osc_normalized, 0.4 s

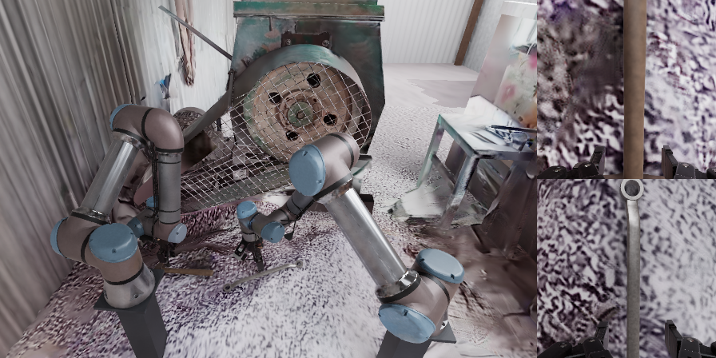R 290 70 339, 3 -13 -99, -93 -36 2, 58. L 324 480 279, -13 -6 -99, -99 4 13, 57. Camera -596 -49 1368, 83 8 -55, 9 -100 1

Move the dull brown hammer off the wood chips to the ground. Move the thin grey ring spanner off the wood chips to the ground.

[0.004, -0.029, -0.181, 0.000, 0.000, 0.000, 0.59, -0.023, -0.010, -0.148, 0.000, 0.000, 0.000, 0.60]
